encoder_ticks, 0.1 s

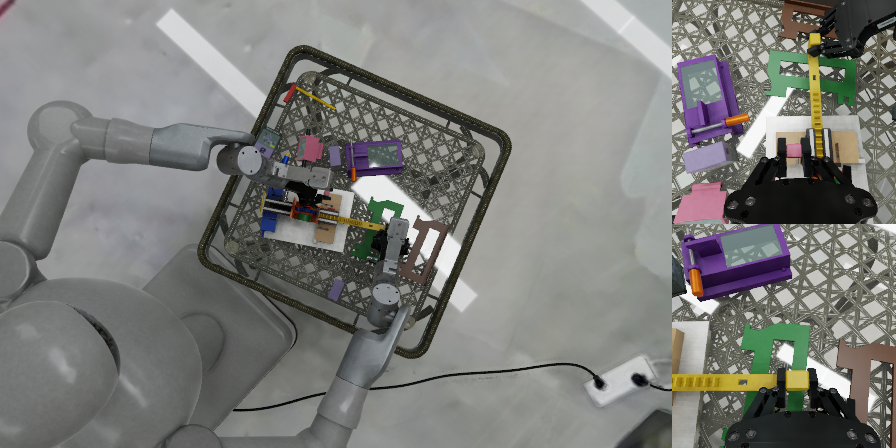R joints 39 39 -46 -74 42 38 15, 600 -197 65, 60 39 -70, 55 -84 1, 19. L joints -76 28 92 -81 -76 35 -6, 543 -24 141, 38 -59 -71, -83 -55 1, 14. Camera 414 -191 1491, 7 7 -99, 71 -70 0
2489,2495,1524,1211,2521,2482,2219,19,1185,2371,3100,1126,1185,2446,1980,14

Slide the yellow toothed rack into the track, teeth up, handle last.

2481,2492,1526,1198,2524,2488,2208,0,1185,2371,3100,1126,1185,2446,1980,0
